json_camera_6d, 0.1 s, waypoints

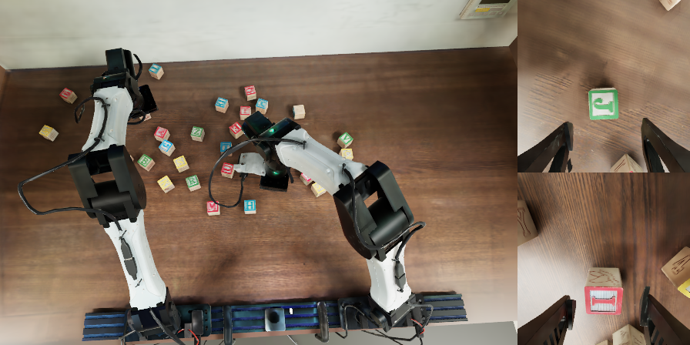R 42 17 919, 1 36 93, 14 -92 35, 56. L -331 -178 975, -16 1 99, 91 -40 15, 57. Camera 908, -1 -36 -93
{"right": {"position": [0.042, 0.017, 0.919], "rotation": [-0.990, -0.127, 0.059, 0.139, -0.925, 0.354], "gripper": 0.056}, "left": {"position": [-0.331, -0.178, 0.975], "rotation": [-0.393, -0.918, -0.056, 0.906, -0.397, 0.149], "gripper": 0.057}}

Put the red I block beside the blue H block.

{"right": {"position": [0.045, 0.025, 0.933], "rotation": [-0.990, -0.125, 0.069, 0.141, -0.921, 0.363], "gripper": 0.057}, "left": {"position": [-0.332, -0.179, 0.974], "rotation": [-0.392, -0.918, -0.059, 0.905, -0.397, 0.156], "gripper": 0.058}}
